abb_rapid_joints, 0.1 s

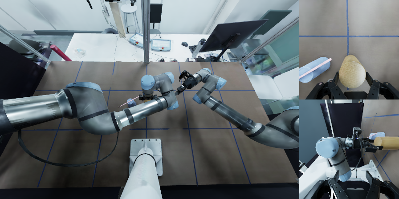R joints 53 -68 83 -97 217 -21, 434 -213 293, -56 83 2, 0 2 -100, 87. L joints -29 -179 -31 77 -249 111, 444 -24 116, 1 0 -100, -2 -100 0, 88. Camera 191 -23 818, 35 -2 -94, -2 -100 1
T_ROB_R: MoveAbsJ [52.7,-68.3,82.6,-97.0,217.3,-20.7], vmax, fine, tool0;
T_ROB_R: g_MoveTo 87.5;
T_ROB_L: MoveAbsJ [-29.4,-178.6,-30.9,76.7,-249.4,111.4], vmax, fine, tool0;
T_ROB_L: g_MoveTo 87.5;

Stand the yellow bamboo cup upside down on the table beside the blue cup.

T_ROB_R: MoveAbsJ [52.6,-68.3,82.7,-97.0,217.2,-20.7], vmax, fine, tool0;
T_ROB_R: g_MoveTo 87.6;
T_ROB_L: MoveAbsJ [-29.3,-178.5,-31.1,76.9,-249.3,111.4], vmax, fine, tool0;
T_ROB_L: g_MoveTo 87.6;
